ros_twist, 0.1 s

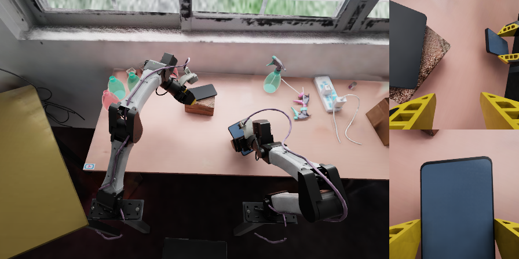R 311 -219 65, 62 24 -75, 42 -90 7, 77. L 448 20 162, -3 -71 -70, -79 -41 45, 50. Camera -169 8 943, 51 -1 -86, 2 -100 2

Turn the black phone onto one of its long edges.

right_twist: {linear: {x: -0.009, y: 0.103, z: 0.037}, angular: {x: -0.02, y: -0.35, z: 0.64}}
right_gripper: {position: 0.036}
left_twist: {linear: {x: -0.114, y: -0.031, z: 0.033}, angular: {x: -0.24, y: 0.60, z: 0.09}}
left_gripper: {position: 0.050}
